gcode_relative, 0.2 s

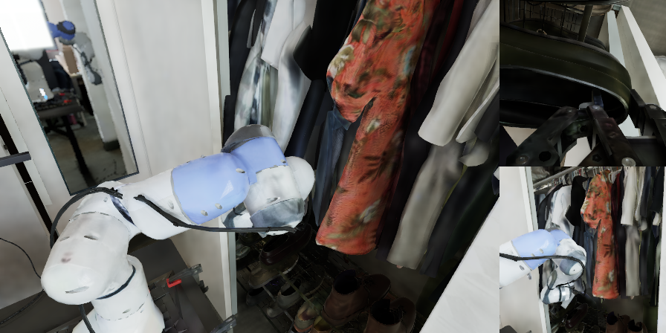R 493 233 -128, 1 30 -96, -96 -25 -9, 27. Camera 8 -481 737, 48 69 -54, 82 -57 0

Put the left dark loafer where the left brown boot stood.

G91 G1 X0.1 Y0.0 Z-6.0 A0.0 B0.0 C0.0 S0.4
